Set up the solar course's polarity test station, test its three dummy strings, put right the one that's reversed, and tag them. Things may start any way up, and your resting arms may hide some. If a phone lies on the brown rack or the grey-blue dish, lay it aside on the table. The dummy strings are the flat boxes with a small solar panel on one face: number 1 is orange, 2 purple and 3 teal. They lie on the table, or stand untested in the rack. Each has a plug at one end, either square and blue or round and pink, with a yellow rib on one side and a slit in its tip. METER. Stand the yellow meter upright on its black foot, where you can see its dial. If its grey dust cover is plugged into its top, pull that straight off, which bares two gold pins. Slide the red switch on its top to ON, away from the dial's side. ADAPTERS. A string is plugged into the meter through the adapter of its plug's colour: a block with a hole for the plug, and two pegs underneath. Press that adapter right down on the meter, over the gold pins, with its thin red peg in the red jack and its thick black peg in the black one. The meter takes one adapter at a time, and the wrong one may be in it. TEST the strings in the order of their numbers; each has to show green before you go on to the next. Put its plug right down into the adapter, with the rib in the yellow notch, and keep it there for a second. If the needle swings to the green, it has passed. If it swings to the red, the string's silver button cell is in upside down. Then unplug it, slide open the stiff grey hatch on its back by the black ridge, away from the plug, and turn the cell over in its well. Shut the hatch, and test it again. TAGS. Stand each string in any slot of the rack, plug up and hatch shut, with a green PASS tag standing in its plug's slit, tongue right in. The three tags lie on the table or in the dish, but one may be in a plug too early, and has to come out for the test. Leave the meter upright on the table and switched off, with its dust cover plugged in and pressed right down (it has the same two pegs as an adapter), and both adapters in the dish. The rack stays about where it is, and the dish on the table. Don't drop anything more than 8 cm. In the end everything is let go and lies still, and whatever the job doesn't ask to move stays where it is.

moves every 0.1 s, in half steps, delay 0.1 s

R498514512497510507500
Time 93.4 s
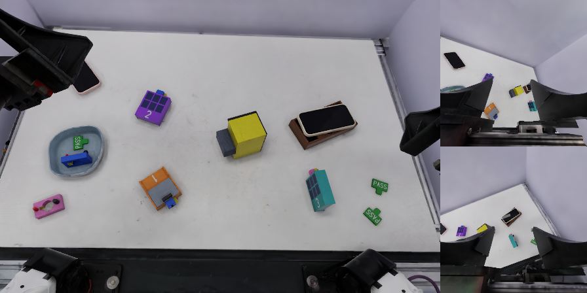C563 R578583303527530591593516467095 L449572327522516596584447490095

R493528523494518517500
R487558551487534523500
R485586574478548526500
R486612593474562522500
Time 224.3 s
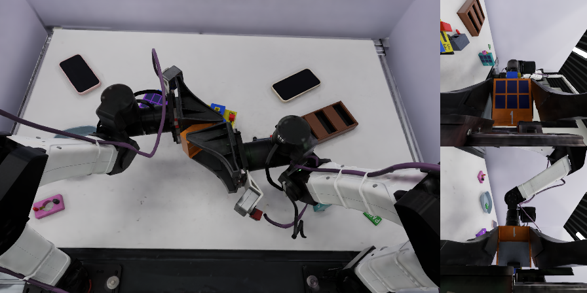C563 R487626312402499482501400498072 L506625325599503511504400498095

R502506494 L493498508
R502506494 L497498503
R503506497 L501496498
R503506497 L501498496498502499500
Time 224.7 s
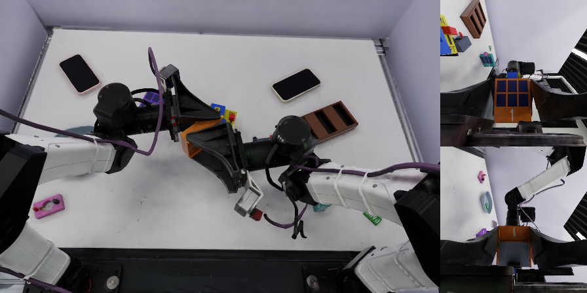C563 R487627312402500482501400499072 L504625326599503512504400498095

L485498490498504499500
L468498484498506499500
L445498482
L432502477
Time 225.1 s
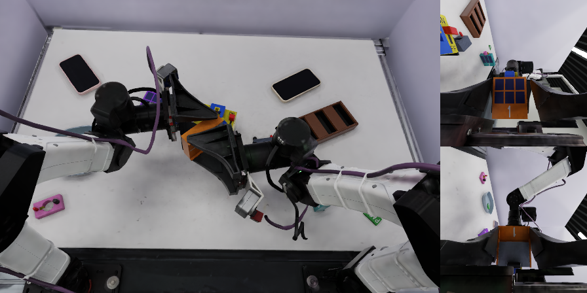C563 R487628312402500482500400499072 L502625326599503511503400497095

L421512483497494507500
L417516493500488513500
R500502500498500499490 L414508541513462528500
R499508502494502498490 L414508581521440540500
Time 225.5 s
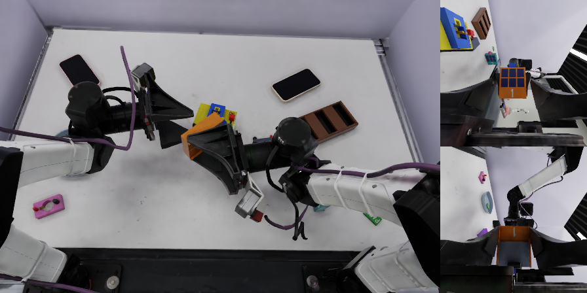C563 R487627312402500482501400499072 L490625328598505517506400496095

R500522506476504489490 L427498588524438545500
R502536511458508482490 L438484586526442546500
R506552517432516470490 L457480559519458535500
R510562519410522462490 L470480536512470524500
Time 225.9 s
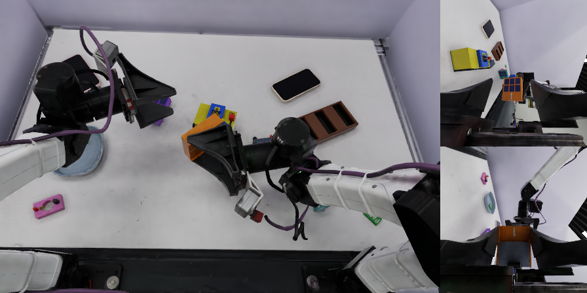C563 R488630312401502483497400506072 L480621341589516544525405484095

R518564515397528457490 L482494515505482515500
R523564513391532455490 L489502507501490509500
R527562508389536454490 L493502502498492506500
R532560501389538454490 L494498500499494504500
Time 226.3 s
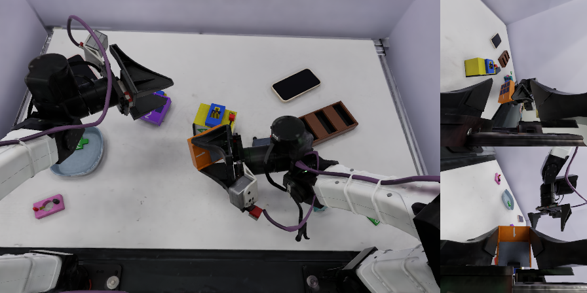C563 R491639312401515492483414548072 L477620345583520551533407482095

R538560491388540456490 L494496498
R543562482390542457490 L496494499
R547560477396544459490 L497492497
R548556475401546461490 L498492499
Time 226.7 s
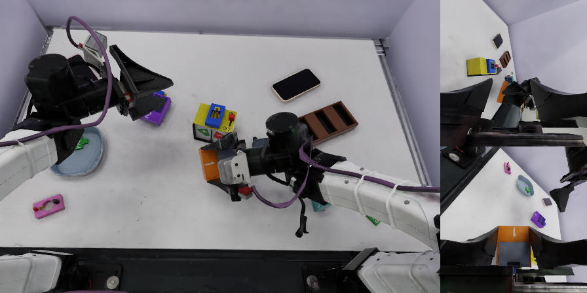C563 R496648309405532497481450585072 L477620345582521553534408484095

R543556478416544467490 L498496499
R539558482430540471490
R524556492453528482490
R513562499471518491490
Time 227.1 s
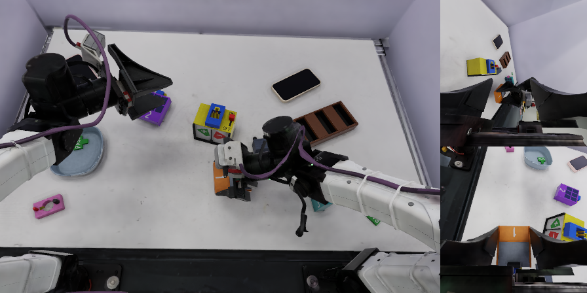C563 R501656305411546500493485599072 L476620345582521554535408484095

R513568494477510493490
R512566492481506493490
R507536498488504498490
R503514503494504500490
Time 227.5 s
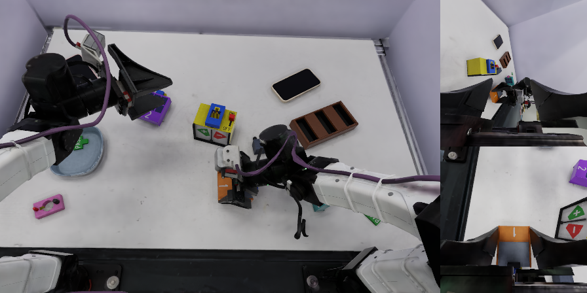C563 R503665303414551499497496600072 L476620345582521554535408484095

R500504504493504502490
R503504503493504502490
R504506501491504501490
R504506501492504499490
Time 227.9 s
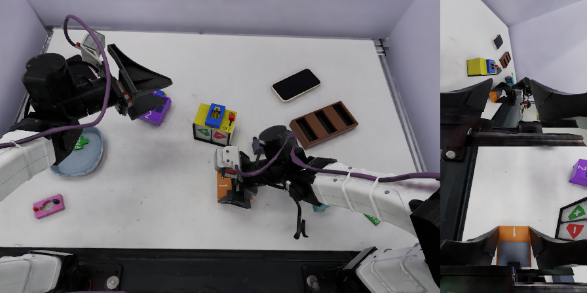C563 R503665304414551500497495600072 L476620345582521554535408484095

R503508499492502499490
R501506496494500500490
R500502496
hold
